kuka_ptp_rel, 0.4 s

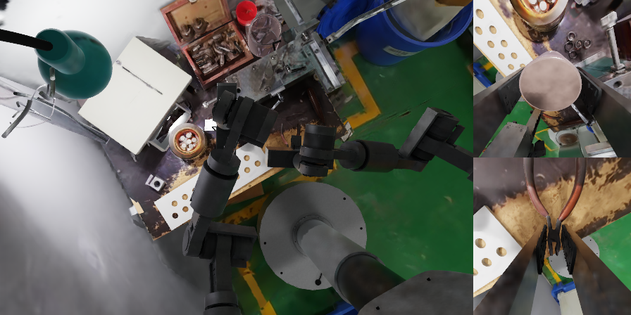R joints 152 -109 -136 -65 25 117 85, 422 -7 47, 15 -9 -99, -52 -85 0, 17. L joints -139 -108 132 -72 -24 118 -113, 557 127 149, -1 0 -100, 87 -50 -1, 58. Camera 454 157 1025, 3 -1 -100, -49 -87 0

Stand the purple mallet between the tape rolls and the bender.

R: PTP_REL {A1 -0.27, A2 0.12, A3 -0.07, A4 0.23, A5 0.03, A6 -0.52, A7 -0.25}
R: GRIP(0.0)
L: PTP_REL {A1 0.92, A2 0.37, A3 0.42, A4 0.13, A5 0.34, A6 -1.08, A7 0.24}
L: GRIP(17.4)
